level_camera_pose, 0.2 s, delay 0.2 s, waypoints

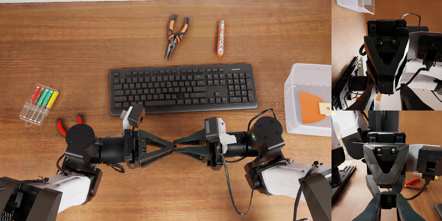R 36 711 191, -100 0 -4, -4 2 100, 16. L 11 710 187, 100 0 3, 0 -100 2, 26. Camera 897, 1 93 36, 100 -1 0
R509678298400500496496502600016 L503678297600500503500400502026

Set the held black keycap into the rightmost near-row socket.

R509678298400500496496502600012 L503678298600501504501400502021
